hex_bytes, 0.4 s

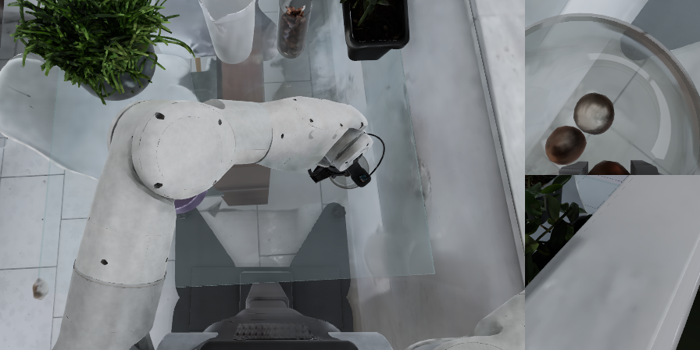R 514 446 404, -41 56 72, 87 -1 49, 80. L 185 789 203, 23 97 2, -77 20 -61, 18. Camera 855, 0 97 22, 100 0 0

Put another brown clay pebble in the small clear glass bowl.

80080080080080080000081C7F18AF800800800F12
